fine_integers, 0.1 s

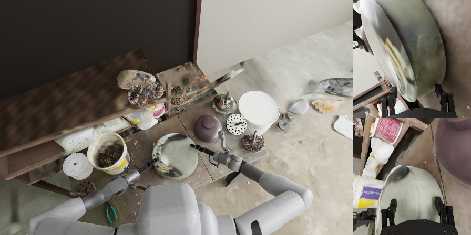R 454 -137 71, 57 75 -33, 21 -53 -82, 72. L 371 107 68, 56 -63 -54, -20 53 -82, 72. Camera 16 -21 1210, 49 -2 -87, -7 -100 -2
45431,-13684,7118,-19857,1444,-7731,7240,37128,10665,6829,-6315,23546,-11922,7240

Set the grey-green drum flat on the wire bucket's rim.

45226,-13268,7188,-19823,1485,-7589,7240,37078,10392,7129,-6313,23504,-12025,7231
